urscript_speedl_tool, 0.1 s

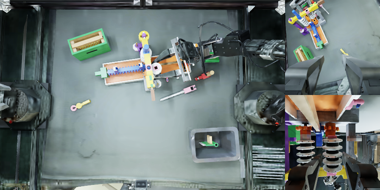R 46 611 136, -92 28 -27, 27 -1 -96, 41. L -324 399 25, 69 72 1, -26 26 -93, 32. Camera 717, 0 100 7, 100 0 0

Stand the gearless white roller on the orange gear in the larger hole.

speedl(in_tool([0.000, 0.000, 0.000, 0.00, 0.00, 0.00]), a=5) # right
rq_move(255) # right
speedl(in_tool([0.004, 0.003, 0.002, -0.01, 0.00, 0.02]), a=5) # left
rq_move(127) # left
